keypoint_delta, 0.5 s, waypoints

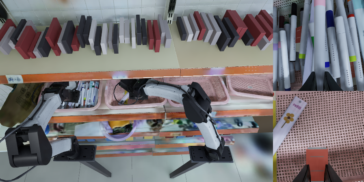R 5 797 494, 3 88 47, 100 -1 -4, 18. L -366 762 465, -12 87 48, 98 18 -8, 11. Camera 867, -1 84 55, 100 1 0

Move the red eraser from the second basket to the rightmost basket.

R518471480517486523481487524 L509486494492491513514496510
